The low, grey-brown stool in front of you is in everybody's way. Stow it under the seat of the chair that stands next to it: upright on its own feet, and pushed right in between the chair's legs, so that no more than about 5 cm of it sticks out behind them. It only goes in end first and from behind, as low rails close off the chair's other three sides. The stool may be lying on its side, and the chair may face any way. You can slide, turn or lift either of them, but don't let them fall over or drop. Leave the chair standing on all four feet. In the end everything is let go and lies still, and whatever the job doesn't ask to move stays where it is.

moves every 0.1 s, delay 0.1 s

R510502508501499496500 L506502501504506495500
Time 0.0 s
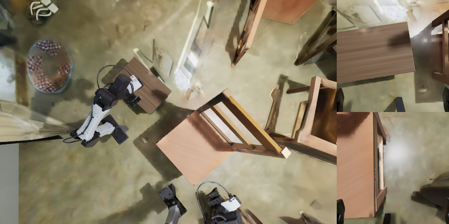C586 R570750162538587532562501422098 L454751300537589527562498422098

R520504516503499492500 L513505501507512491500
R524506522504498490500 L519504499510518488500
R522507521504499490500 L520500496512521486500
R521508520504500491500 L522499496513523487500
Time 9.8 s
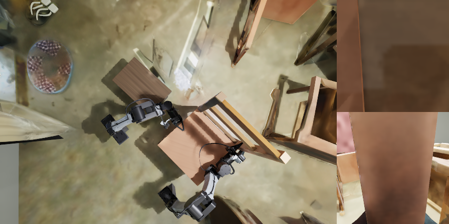C586 R609774223574487566567501425028 L520810249550501413508600505081

R503491495503504500490 L504478502502498495490
R504501495502504502490 L504485503501497497490
R505507495501504503490 L504489503500497498490
R505509495500504503490 L504491503500497498490
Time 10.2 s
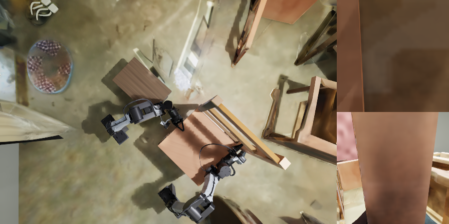C586 R609769223573483566567501426028 L520807249549501413510599506081

R505509496500504503490 L504492503500497499490
R505509496500504503490 L505492503500496499490
R505509496500504503490 L505492503500496498490
R504509496500503503490 L505493503500496498490
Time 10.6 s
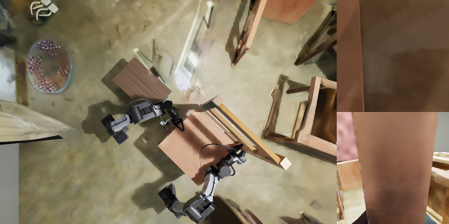C586 R609769223574483565566501425028 L520806249548501413510599506081

R504508496500503503490 L505494503500496498490
R504508497500503502490 L505494503500496498490
R503508497500502502490 L505494503500496498490
R503507498 L505494503500496498490
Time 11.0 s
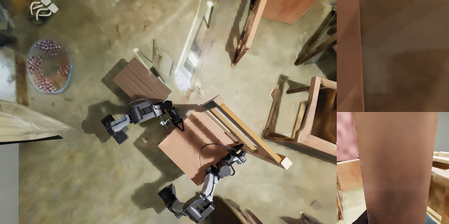C586 R609770223575484564565501424028 L520806249548501412509599506081

R502507499 L505495503500496498490
R501507499 L505495503501496498490
R502507502 L505496503501496498490
R502507504499499502490 L505496503500495497490
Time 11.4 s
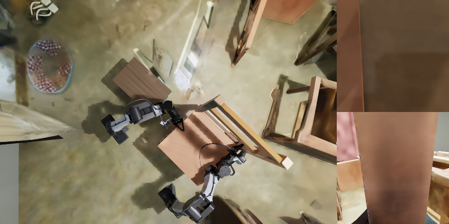C586 R609770223576484563565502424028 L520806248548501412509599506081

R503506509499496501490 L505497503500494497490
R504506514499495501490 L506499503500493498490
R505506523497492501490 L505500502499491500490
R506506528497490502490 L504500501499490500490
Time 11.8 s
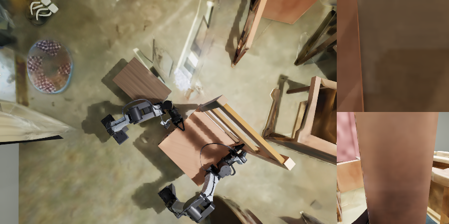C586 R611770224575484564565502424028 L521805249551500414509599505081

R507505533496488502490 L503499499497488502490
R506502536495487502490 L503500498497487503490
R506500539494485503490 L503501496496485505490
R504497539494485502490 L503502495496485506490
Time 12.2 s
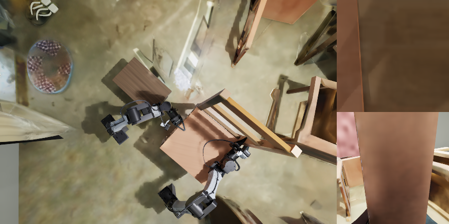C586 R614771233569490572572503431028 L521802248559499419504600502081

R502494539494484501490 L503505494497484507490
R501492538494484501490 L504509494498484507490
R500491537495484499490 L504512494498484506490
R497488537496484497490 L504516494499484505490
